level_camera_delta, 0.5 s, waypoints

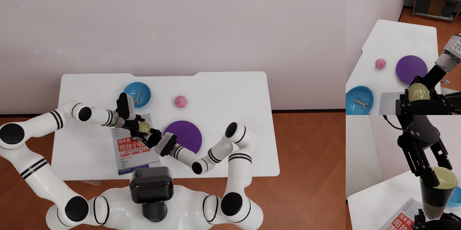R -113 1214 310, -72 49 49, 58 2 82, 35. L -116 1108 315, 53 85 7, 19 -3 -98, 56. Camera 1392, 1 95 32, 100 -1 0

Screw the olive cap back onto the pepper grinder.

R500499501501491500465 L500502501500519499459
